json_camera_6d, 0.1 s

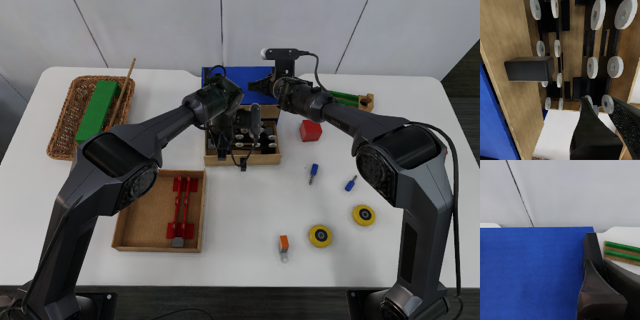R 98 -218 787, -6 -37 93, 100 -3 5, 14. L -48 -56 768, -7 33 94, 1 94 -33, 27. Camera 733, 3 -47 -88
{"right": {"position": [0.098, -0.218, 0.787], "rotation": [-0.006, -0.927, -0.376, 0.998, -0.028, 0.053], "gripper": 0.014}, "left": {"position": [-0.048, -0.056, 0.768], "rotation": [0.997, 0.016, 0.072, 0.009, 0.943, -0.333], "gripper": 0.027}}

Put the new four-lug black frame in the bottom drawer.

{"right": {"position": [0.098, -0.218, 0.787], "rotation": [-0.008, -0.927, -0.375, 0.998, -0.030, 0.053], "gripper": 0.000}, "left": {"position": [-0.051, -0.048, 0.782], "rotation": [0.997, 0.003, 0.073, 0.022, 0.940, -0.342], "gripper": 0.000}}
